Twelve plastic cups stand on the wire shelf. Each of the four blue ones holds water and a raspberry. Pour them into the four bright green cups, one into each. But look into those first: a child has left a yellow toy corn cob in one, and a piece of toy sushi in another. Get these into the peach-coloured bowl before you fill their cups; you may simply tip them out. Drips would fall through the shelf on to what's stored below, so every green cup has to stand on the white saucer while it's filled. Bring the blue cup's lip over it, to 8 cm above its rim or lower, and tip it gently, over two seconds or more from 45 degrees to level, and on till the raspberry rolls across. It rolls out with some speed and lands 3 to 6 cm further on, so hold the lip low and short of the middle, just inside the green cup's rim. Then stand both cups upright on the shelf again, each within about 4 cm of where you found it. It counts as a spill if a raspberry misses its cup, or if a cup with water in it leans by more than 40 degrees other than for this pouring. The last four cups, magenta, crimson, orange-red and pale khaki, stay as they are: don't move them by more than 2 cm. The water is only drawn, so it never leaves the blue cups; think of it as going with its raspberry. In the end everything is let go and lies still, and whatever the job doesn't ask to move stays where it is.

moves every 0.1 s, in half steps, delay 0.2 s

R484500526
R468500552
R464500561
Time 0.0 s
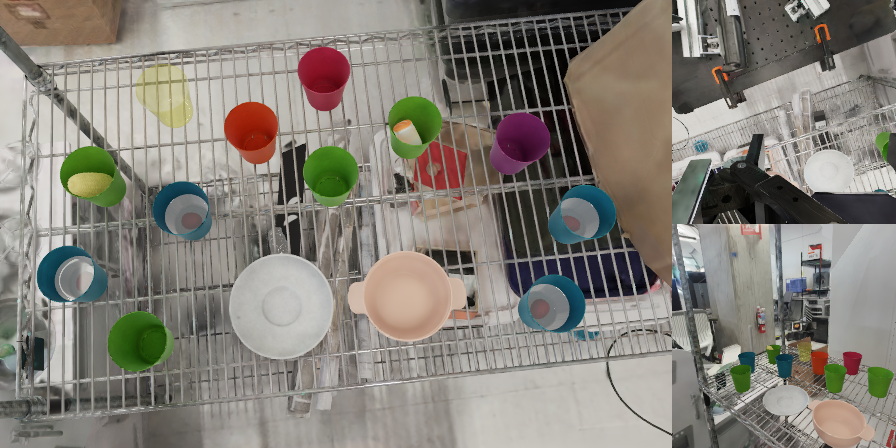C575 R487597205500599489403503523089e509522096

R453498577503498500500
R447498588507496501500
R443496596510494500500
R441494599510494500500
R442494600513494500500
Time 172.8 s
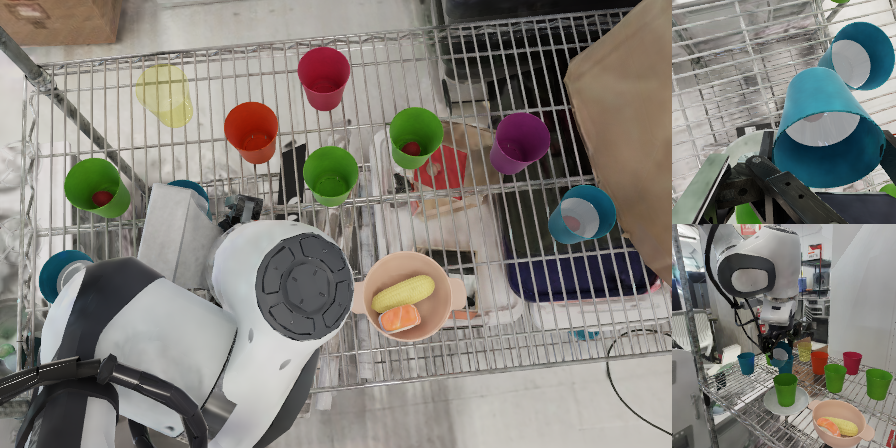C575 R466676284465590525518480596075e494549175

R516500474512504517490
R519502474512504517490
R519506474510504516490
R520508472510504516490
R518512471509504518490
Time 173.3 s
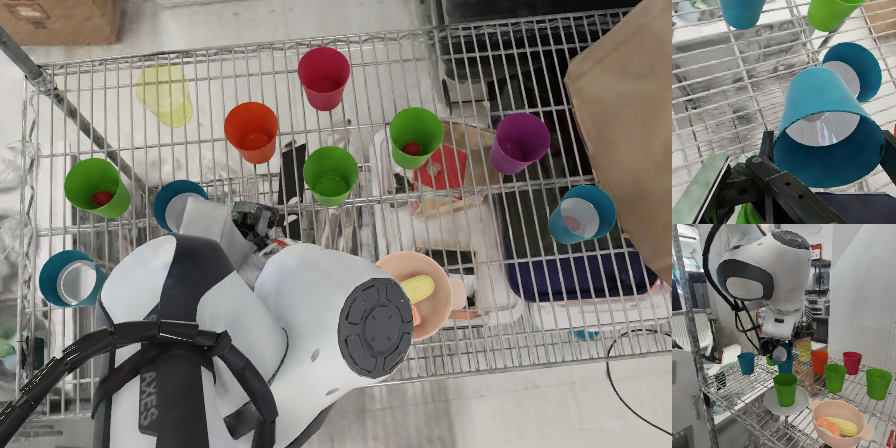C575 R466675284451581533524477594075e503548176

R515514471508502519490
R514516470506502521490
R514518473506502521490
R514520473506502521490
R513522472505504519490
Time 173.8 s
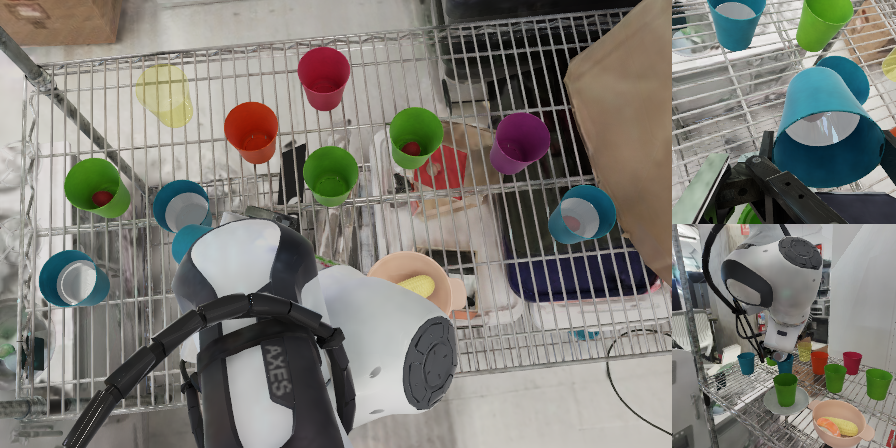C575 R467674284441572538529475592075e509548177

R513524472505504519490
R510524472505504519490
R510522472508502519490
R511522473508502519490
R513522472508502519490
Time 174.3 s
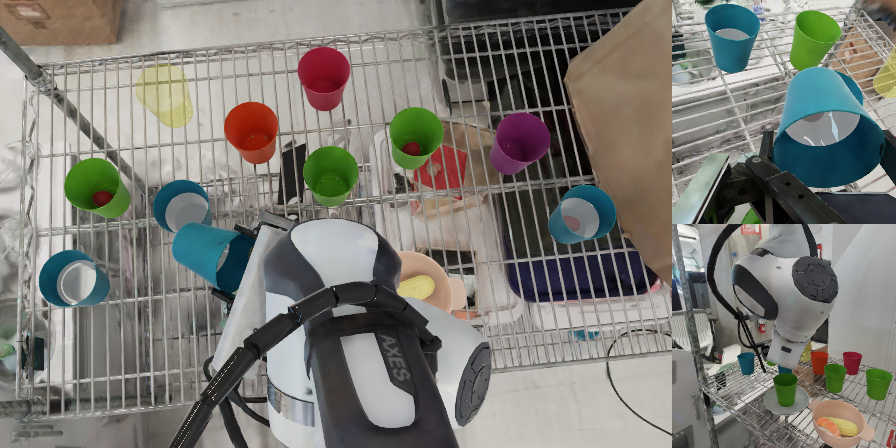C575 R468674284430559542534475591075e516550178

R513522472508502519490
R511522470508502519490
R511522470508504519490
R510520472508504519490
R510520472508504519490
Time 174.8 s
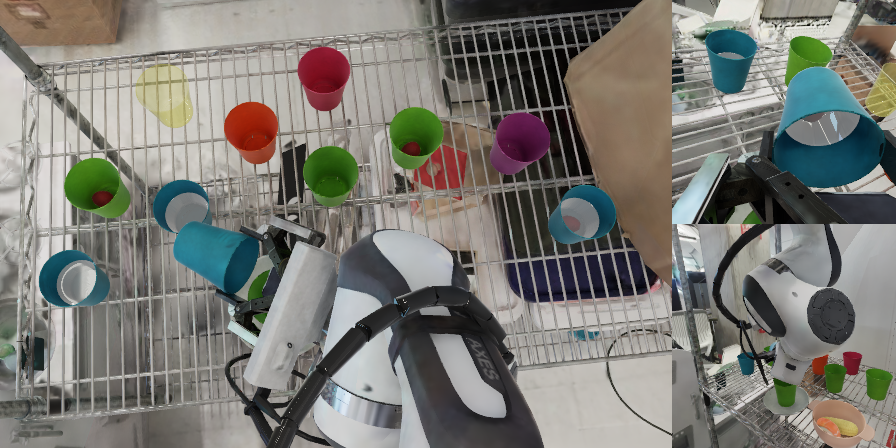C575 R469674283423546544536474590075e521553180

R510520472508504519490
R510520472508504519490
R510520472508504519490
R509520474508504519490
R509520474509504520490
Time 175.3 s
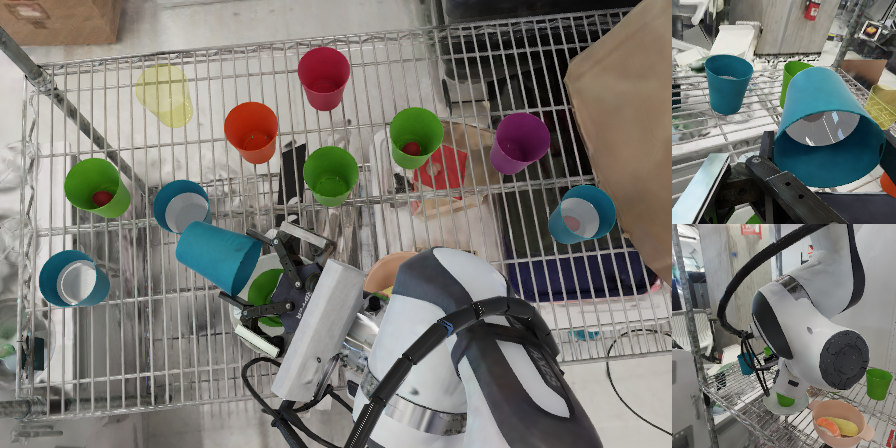C575 R470672282417530547540474588075e527557181

R509522476509506520490
R508524478508506522490
R509524479508506522490
R508524483508506522490
R509524486508506522490
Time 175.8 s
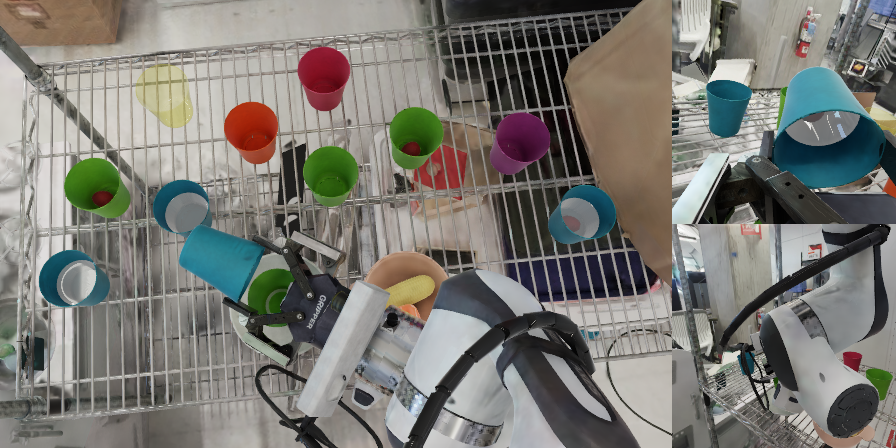C575 R472671280414515548543474586075e532561183

R507526488508506522490
R506524489508506522490
R506524489508504522490
R503526490504504514490e526544509
R500528490502504507490e519532505
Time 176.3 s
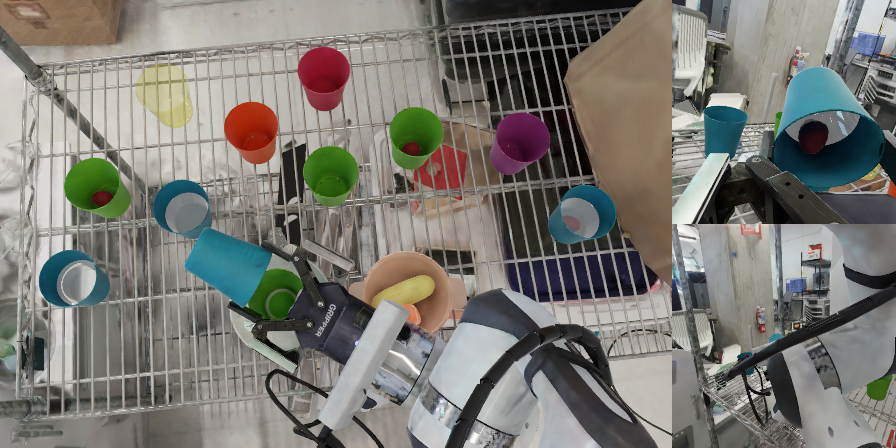C575 R474669279413496549548475584075e538568184

R497530487
R493528484
R491530482
R489530481
R491528482
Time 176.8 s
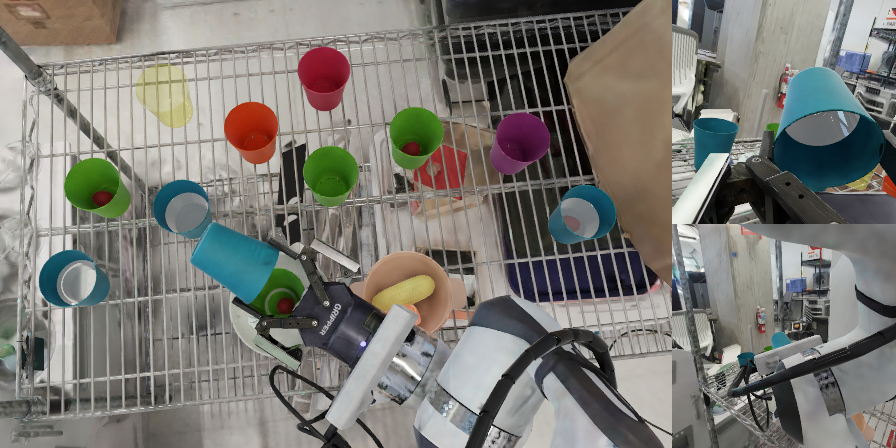C575 R475669280414491551551475582075e541573185

R494524485
R496516489
R498508493
R500504497
hold
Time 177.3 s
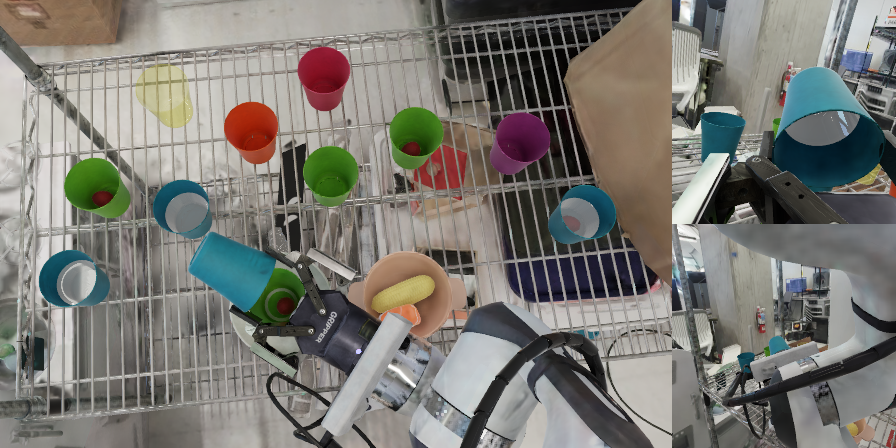C575 R474673278414491551551476583075e542574185

hold
hold
R500496497
R501494498
R501496498
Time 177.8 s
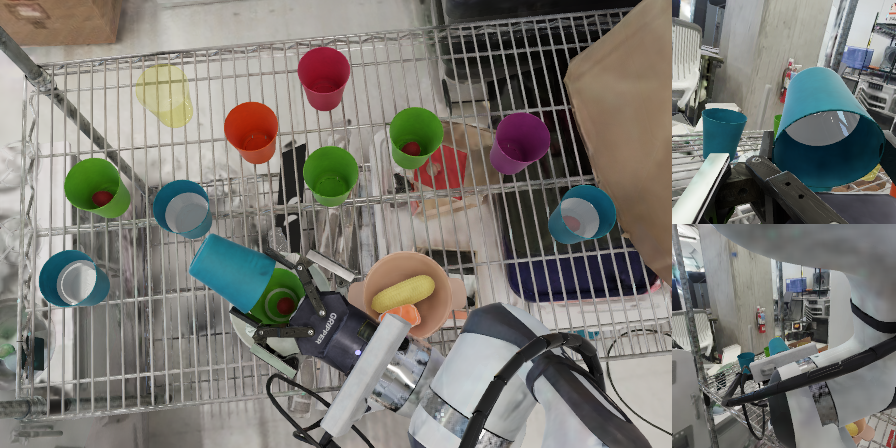C575 R474673278414492551551476583075e542574186

hold
hold
hold
hold
hold
